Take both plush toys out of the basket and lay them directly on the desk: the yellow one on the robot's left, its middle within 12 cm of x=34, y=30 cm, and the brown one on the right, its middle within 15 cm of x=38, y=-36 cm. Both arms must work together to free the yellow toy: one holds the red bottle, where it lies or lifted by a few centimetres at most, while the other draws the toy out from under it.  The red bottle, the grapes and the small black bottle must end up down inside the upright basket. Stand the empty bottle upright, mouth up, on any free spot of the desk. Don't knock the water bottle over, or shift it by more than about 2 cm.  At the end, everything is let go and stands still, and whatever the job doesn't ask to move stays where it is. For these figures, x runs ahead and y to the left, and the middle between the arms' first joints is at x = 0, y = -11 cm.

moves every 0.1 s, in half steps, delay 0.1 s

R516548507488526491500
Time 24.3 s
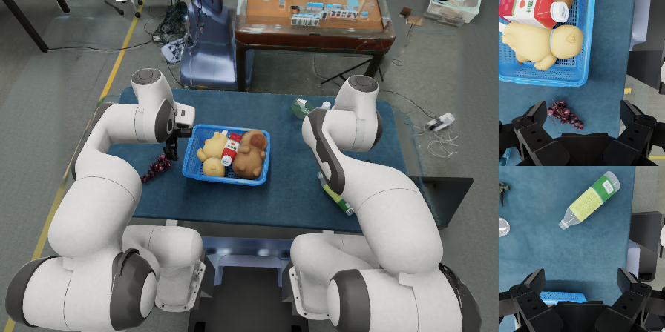C561 R565707375498600502493502400085e557622260 L438708381501600502497502400085e433624261

R535598514475550479500
R543632526471556471500
R540620532476556469500
R541604524480556465500
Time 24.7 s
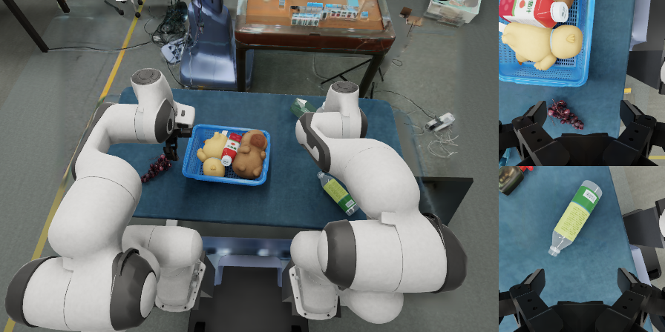C561 R572730378512598482453489412085e556618282 L438708381501600502497502400085e433624261

R543610524480554463500
R541618526484552461500
R543616528484552459500
R525562519491528474500
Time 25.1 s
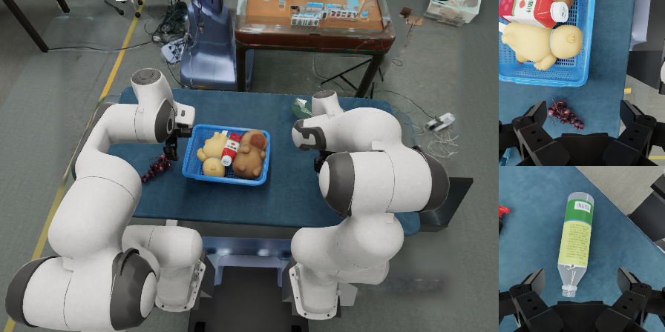C561 R581754381527588461420498440085e560619310 L438708381501600502497502400085e433624261

R509516512496506492500
R500480500
R498490494
R498508496
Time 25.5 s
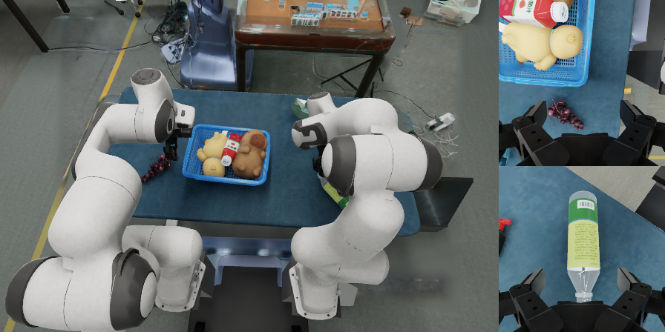C561 R582756382529586459419500442085e563621318 L438708381501600502497502400085e433624261

R498504502
hold
hold
hold
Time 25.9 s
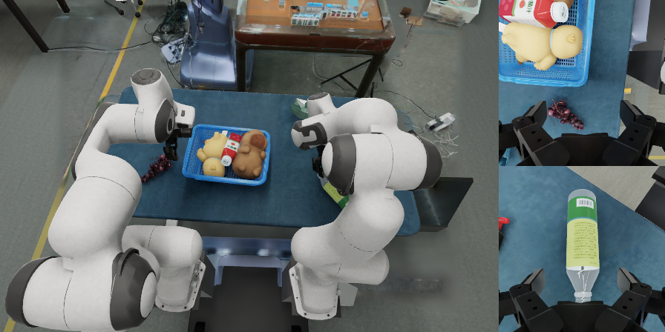C561 R582756383529586459419500442085e563622319 L438708381501600502497502400085e433624261

hold
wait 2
R511536481
R524574463
R534600454
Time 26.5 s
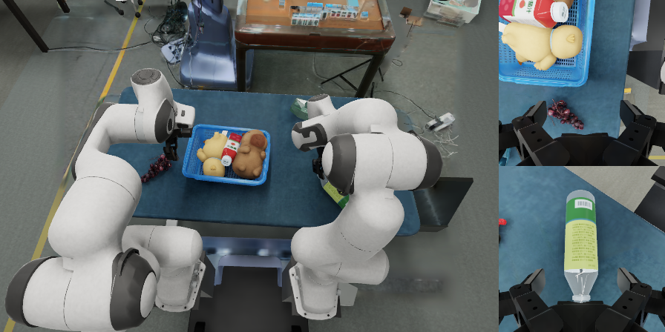C561 R583762379529586458419499442085e564623321 L438708381501600502497502400085e433624261

R532596460
R523564477
R515548483
R510522496502500498460
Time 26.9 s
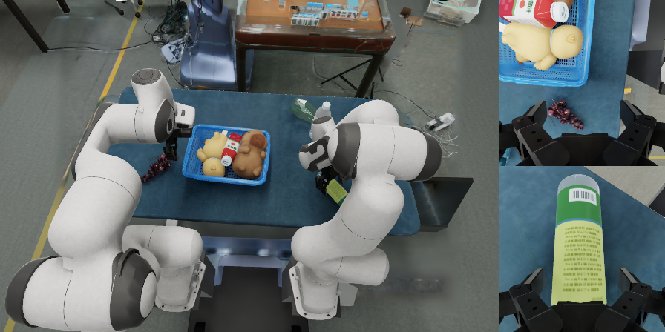C561 R588778372529586458419499442085e568626328 L438708381501600502497502400085e433624261

R504508500502500498460
R500500502502500500460
R500500502502500500460
R500502500500500500460
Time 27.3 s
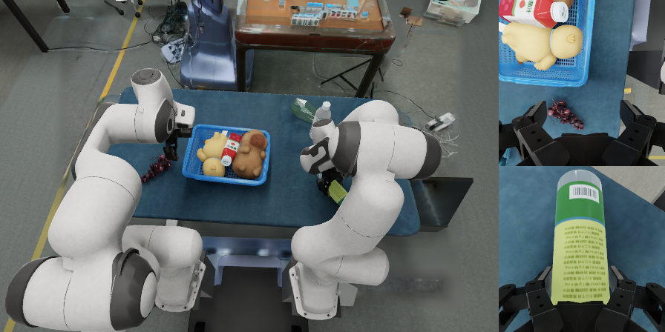C561 R588778372529587459419500442055e569627329 L438708381501600502497502400085e433624261

R502502500500500500460
R500504498500500500460
R500504498500500500460
R500504500500500500460
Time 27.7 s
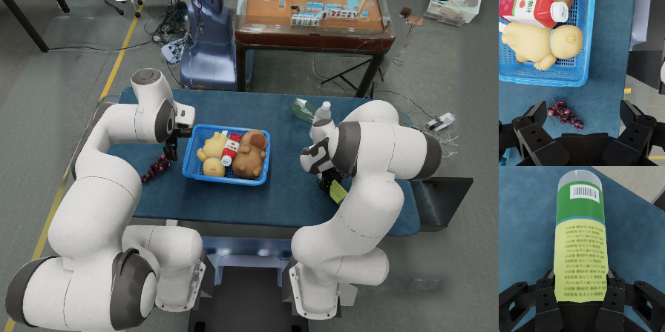C561 R589778372529587459419500442047e568625326 L438708381501600502497502400085e433624261

hold
R496450498512500509490
R490398498525500517490
R479382489522488539490
R465414478509474554490
